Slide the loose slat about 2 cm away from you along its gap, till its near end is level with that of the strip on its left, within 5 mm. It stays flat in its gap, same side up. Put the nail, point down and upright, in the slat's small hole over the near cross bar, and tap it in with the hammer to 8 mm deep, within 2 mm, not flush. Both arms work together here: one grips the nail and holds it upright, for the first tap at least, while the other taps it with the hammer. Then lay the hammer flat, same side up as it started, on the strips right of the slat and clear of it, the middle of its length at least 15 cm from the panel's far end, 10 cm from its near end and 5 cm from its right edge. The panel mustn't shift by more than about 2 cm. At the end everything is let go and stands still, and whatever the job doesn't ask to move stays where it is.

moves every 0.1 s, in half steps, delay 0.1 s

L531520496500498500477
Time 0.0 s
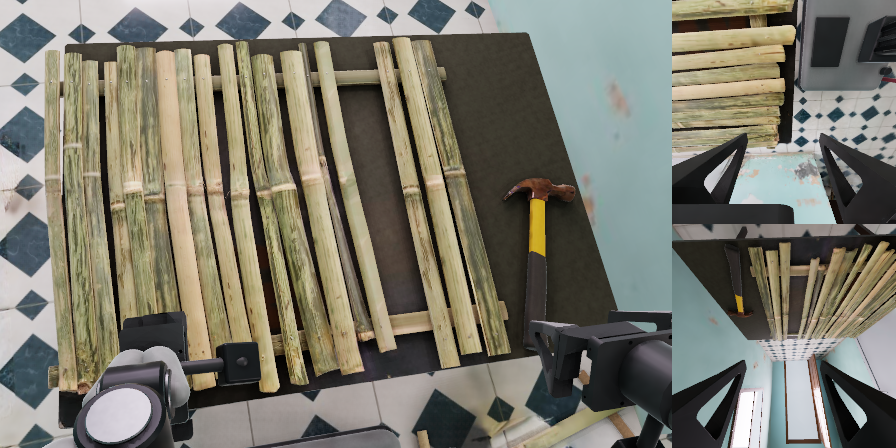C567 R586631276488582556401497484089e640627196 L481680262501600501516500401089e434594202

L561540494500498500477
R501502499 L588554491499500499463
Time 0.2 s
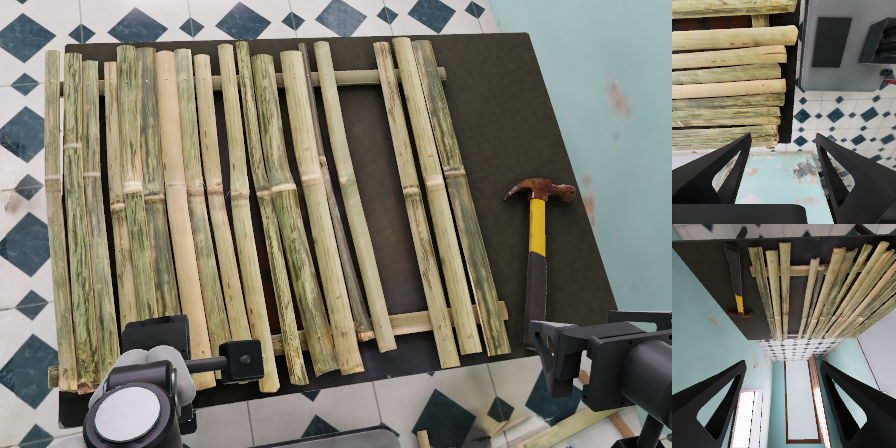C567 R586631276488582556401497484089e640627196 L484682262500600501518501402072e434597205

L587554490500500500478
L585550494501500499465e540568569
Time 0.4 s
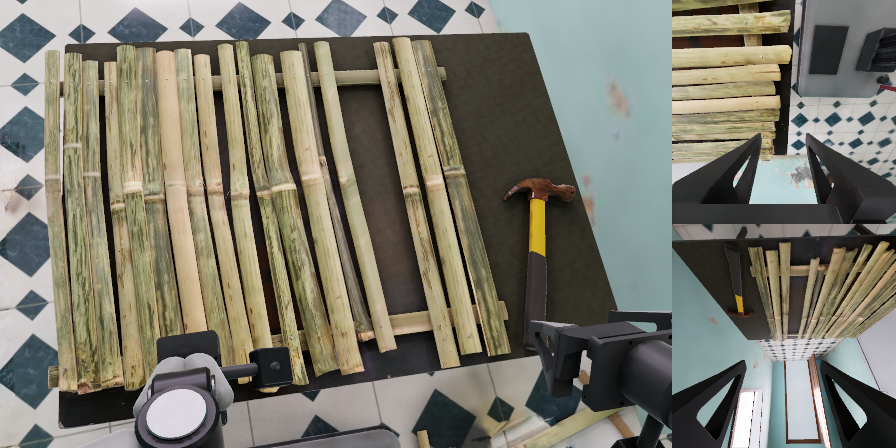C567 R586631276488582556401497484089e640627196 L492687261500600500519500402048e436604211

L586550491499500499478e546568564
L577546493500500500468
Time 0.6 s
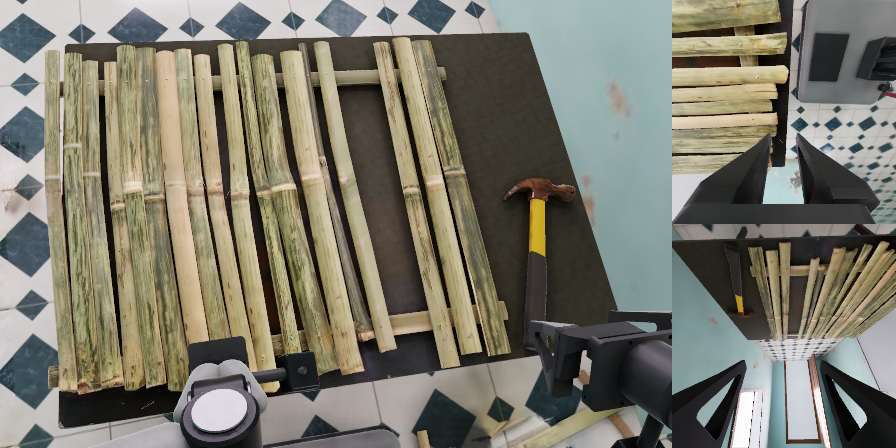C567 R586631276488582556401497484089e640627196 L500692260500600500519500402025e440611218

L575544495501500499482
L560542489499500499494
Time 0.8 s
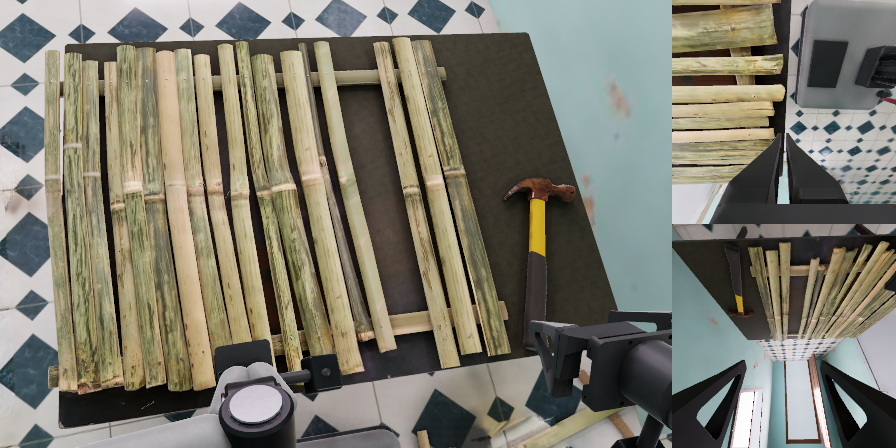C567 R586631276488582556401497484089e640627196 L509697260499600500520500402000e446620223

L546534494
L523520499
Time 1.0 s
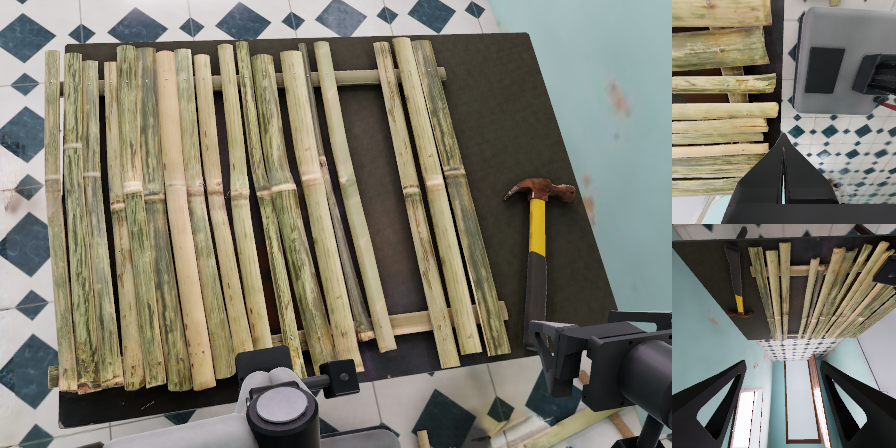C567 R586631276488582556401497484089e640627196 L513700260500600499520499402000e448624225

L509508498
hold
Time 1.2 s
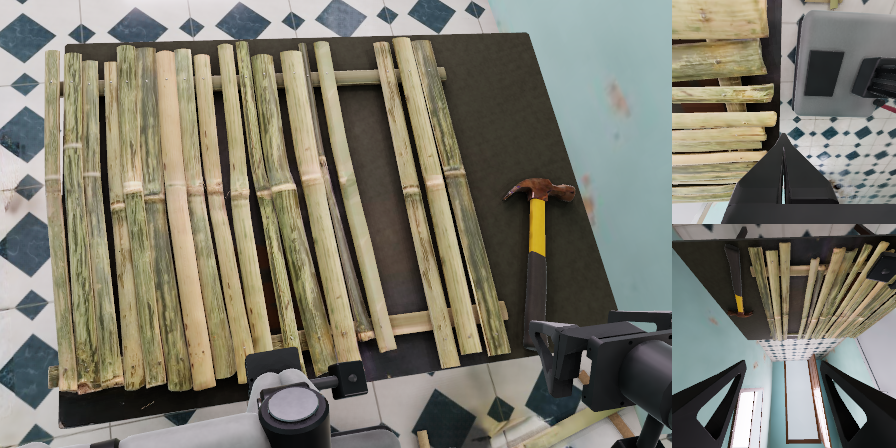C567 R586631276488582556401497484089e640627196 L515701259500600499520499402000e450626226

L497502500
L497502500
L497502500
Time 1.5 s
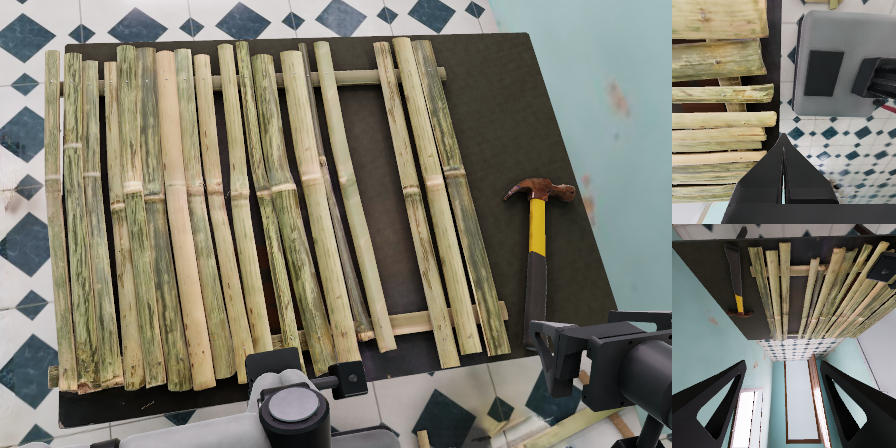C567 R586631276488582556401497484089e640627196 L515701260500600499520499402000e450626226

L496502498
hold
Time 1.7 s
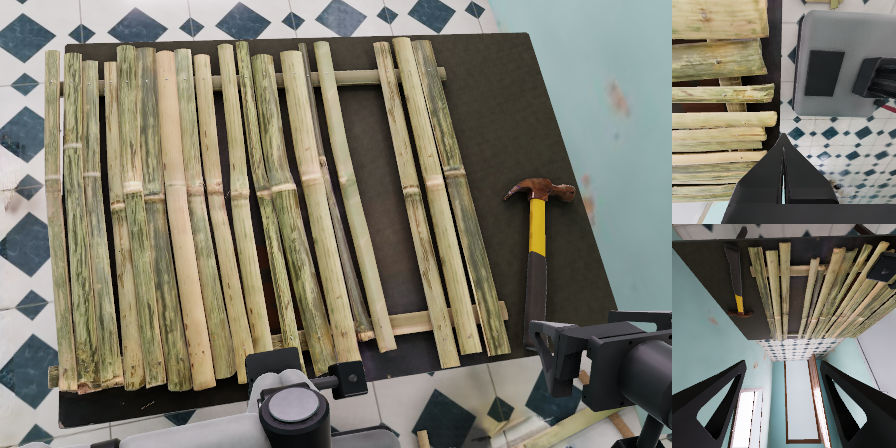C567 R586631276488582556401497484089e640627196 L515701260500600500520500402000e450626226

L500532497501500501509
L502562496
L506570492
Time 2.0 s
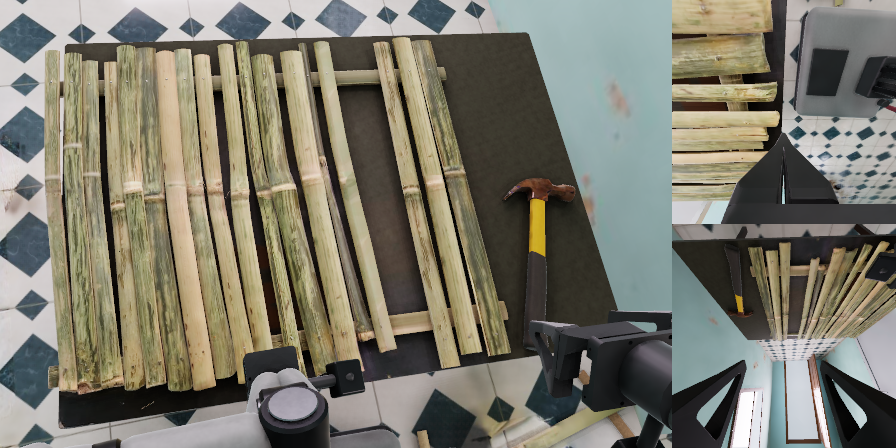C567 R586631276488582556401497484089e640627196 L514705260499600501521501402000e451628226

L507554496
L503528513
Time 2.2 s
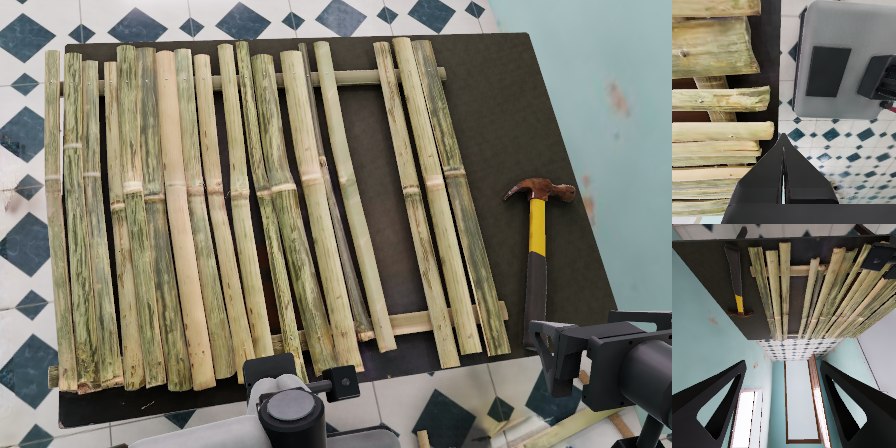C567 R586631276488582556401497484089e640627196 L514712259499600499521500402000e452631225

L499510523
L500500527
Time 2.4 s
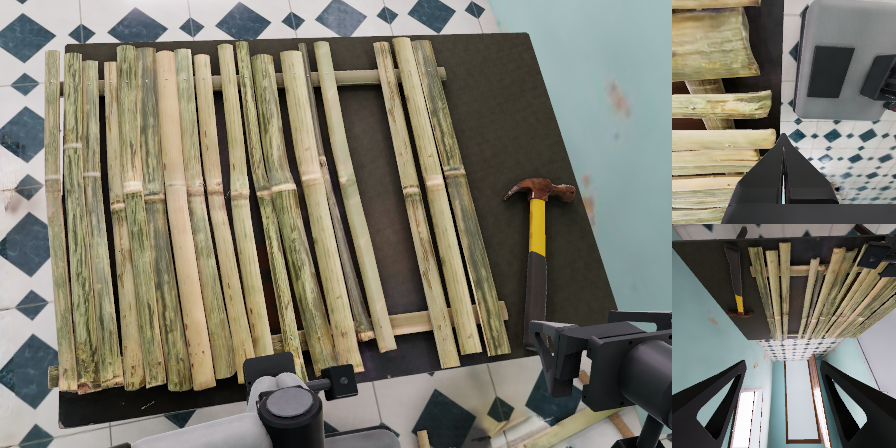C567 R586631276488582556401497484089e640627196 L514714260499600500521500402000e452632225

L498498531
L498498525e503480516
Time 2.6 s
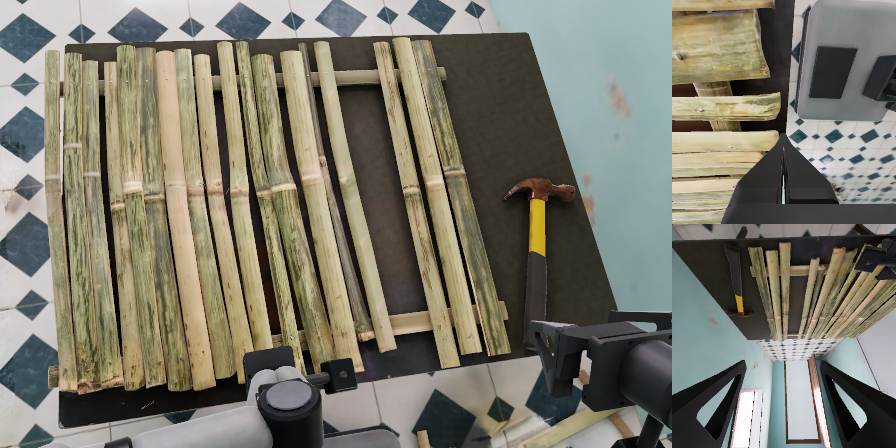C567 R586631276488582556401497484089e640627196 L514714263499600500521500402000e453632226

L499498517e502482514
L501496513
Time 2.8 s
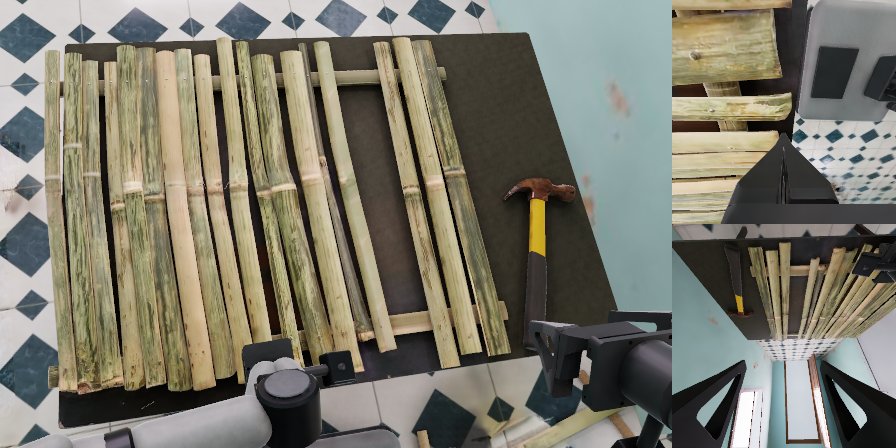C567 R586631276488582556401497484089e640627196 L513714265499600499521499402000e453631227

L501498504
L497478497
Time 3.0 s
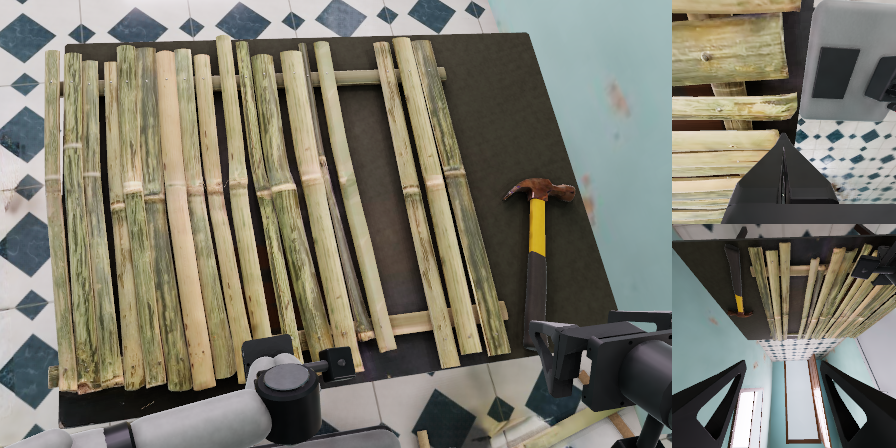C567 R586631276488582556401497484089e640627196 L513714266499600499521500402000e453630228

L495456494
L473436497
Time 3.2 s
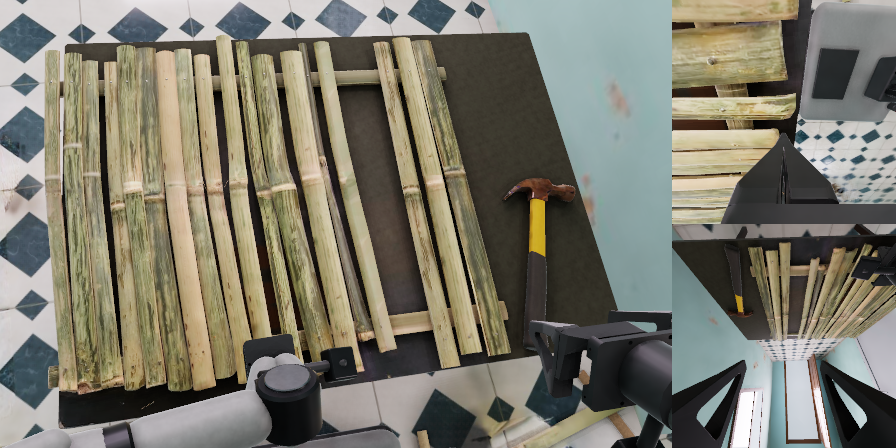C567 R586631276488582556401497484089e640627196 L514710266500600501520501402000e452627228

L453430501
L462454502
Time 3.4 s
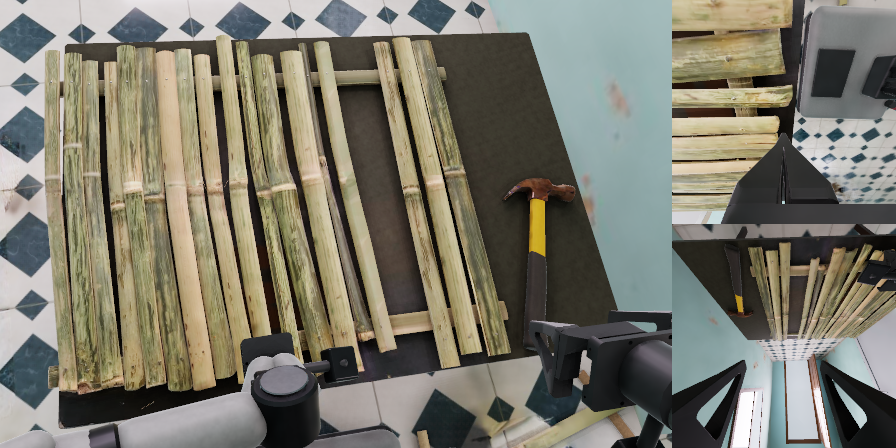C567 R586631276488582556401497484089e640627196 L511705265500600501520501402000e450624227

L484482503
L502500496
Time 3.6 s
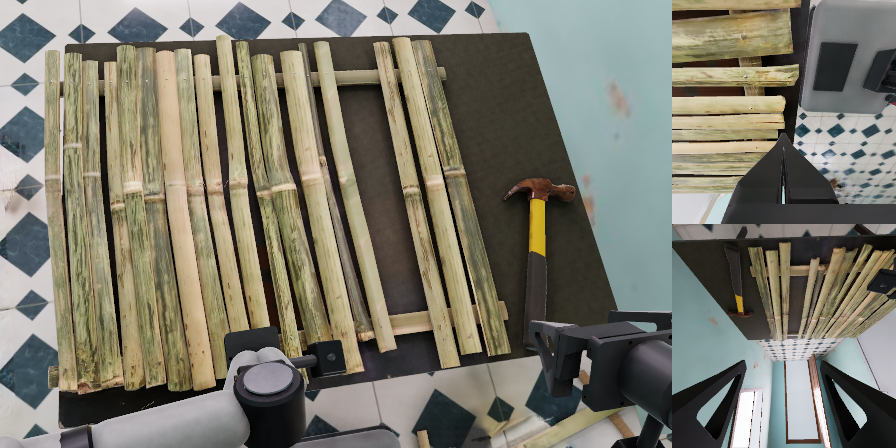C567 R586631276488582556401497484089e640627196 L507701266498600502520502402000e447619226

L502502493
L502502493
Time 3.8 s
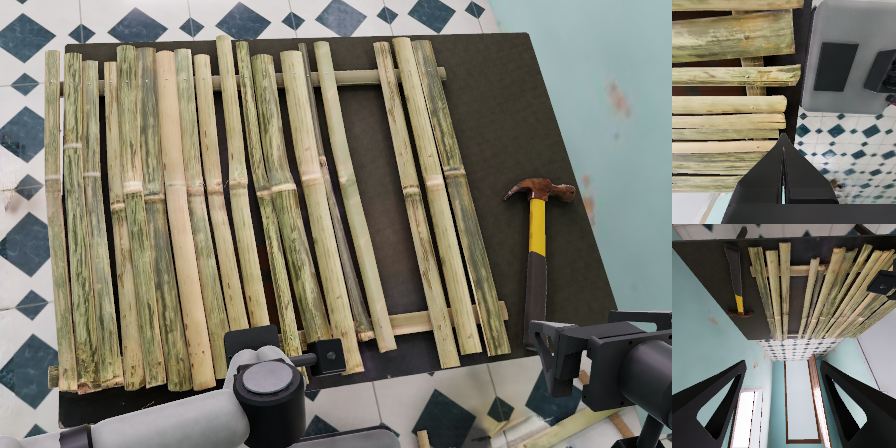C567 R586631276488582556401497484089e640627196 L508701266499600502520502402000e447618226

L500502494
L500502494
L500502494
L500502494
L503502495
L502502496
L502502496
L502502496
L502502496
L502502496
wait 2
R511522522497518518500 L489498494500526503514
R523542544496538535500 L476494491501550504505
R529556551493546544500 L457486506507558507500
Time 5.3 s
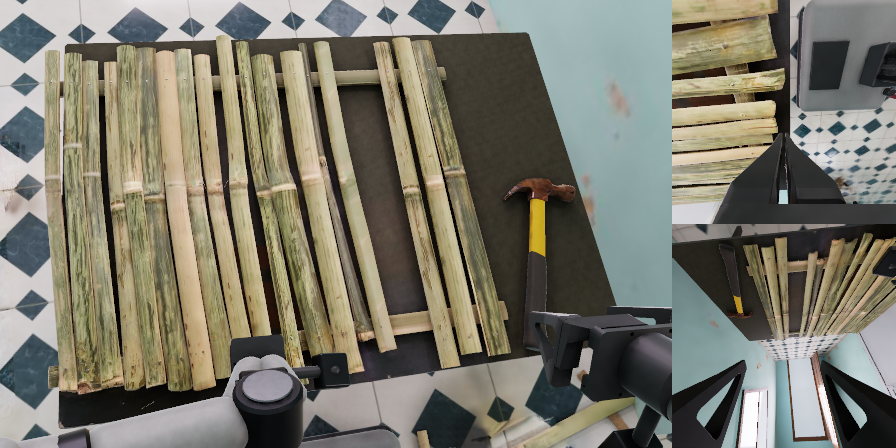C567 R587633279487582556401489493089e639629195 L509702262500600499507499400005e447615226

R525552550493544544500 L453480520511556509500
R527554551493544544494 L458484507508558509506
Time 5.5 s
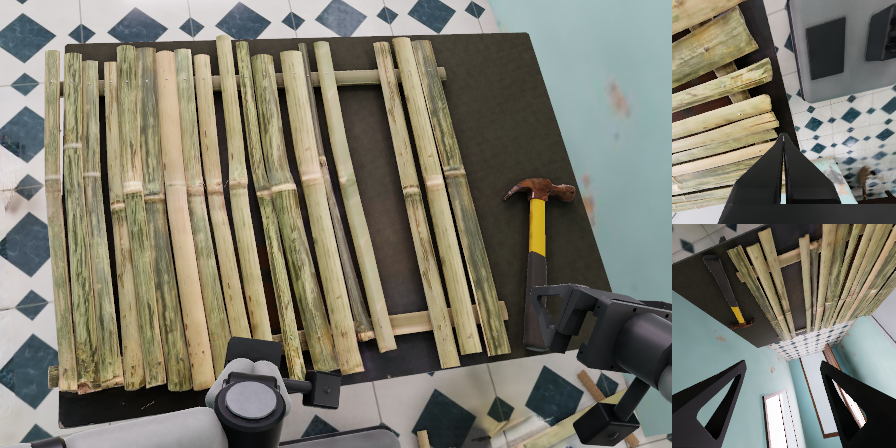C567 R590638285483580557404473509089e638632192 L505701263498600501487501401000e446605225

R527554551495546542494e481548485 L461484505507558507506
R527554551495546542494e478550490 L458484507507558507506
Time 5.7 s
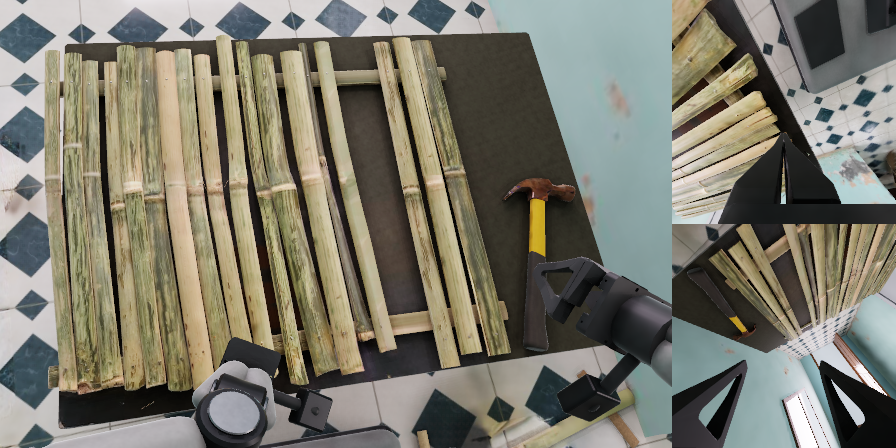C567 R593644290480579557412460525085e637636190 L502700262497600503466502406000e445598223

R524546554497544542500 L460486506508558509505
R526538557499544541500 L461488505508558509506
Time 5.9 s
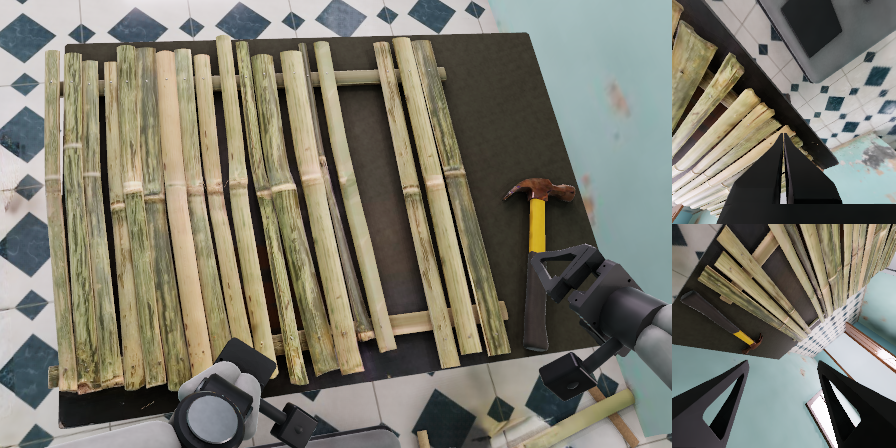C567 R595651295477578558425448540082e635641188 L499699262496600506446503416001e444593221

R528550553495544542500 L463490503507558507505
R532552549495546542495e482536500 L463492506507558507505
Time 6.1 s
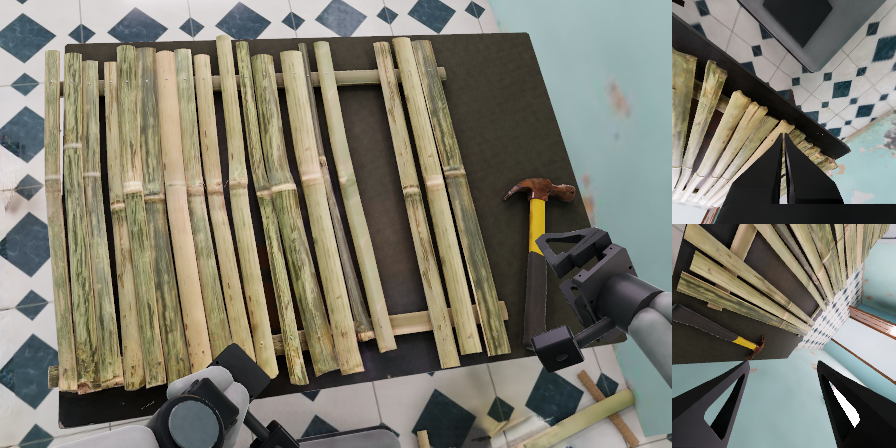C567 R598657302475575562445437554081e633643188 L495698261494599508426501433003e444588218

R533552546495546542495e477540504 L464494505507558507500
R529542539499548541495 L467496505508558503500
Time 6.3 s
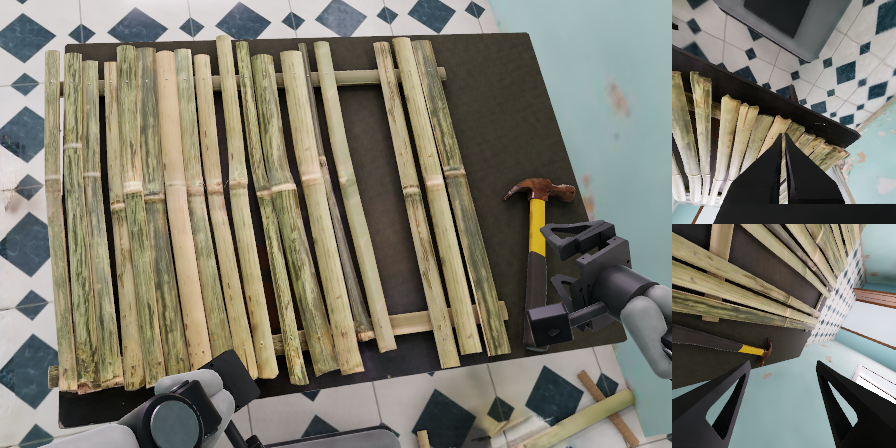C567 R600662305474573563460433562077e632646188 L492698260494599510416501445004e445585217

R532534533499550538500 L469496504508560501500
R526536523498550537500 L466500501510558499500
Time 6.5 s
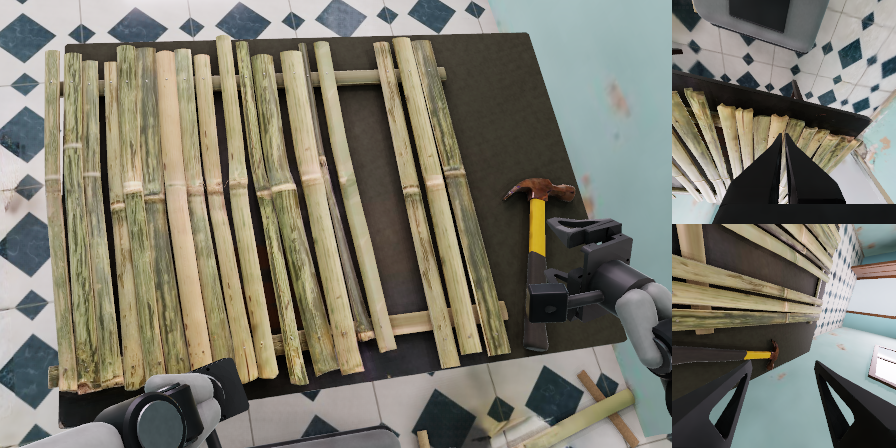C567 R604666309476571566481429568075e630649188 L490699260496599513407501464004e445583216

R521536521498550537500 L467500502510558496500
R523534520499548535495 L467504499510558496500e491496481
